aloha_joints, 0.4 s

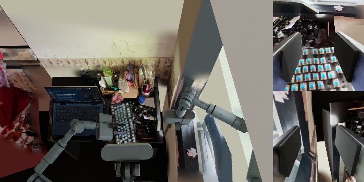R joints 30 59 10 -91 77 93 -116, 468 -257 188, 0 0 -100, 9 100 0, 48. L joints -151 -78 130 -98 -62 62 52, 481 46 118, 5 -84 -54, -100 -7 0, 44. Camera 52 -25 1397, 48 -1 -88, -3 -100 0
[-2.643, -1.356, 2.262, -1.706, -1.083, 1.085, 0.908, 0.50, 0.532, 1.025, 0.180, -1.596, 1.344, 1.623, -2.022, 0.54]

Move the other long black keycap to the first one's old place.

[-2.622, -1.309, 2.263, -1.782, -1.084, 1.105, 0.881, 0.48, 0.532, 1.025, 0.180, -1.596, 1.344, 1.623, -2.022, 0.53]
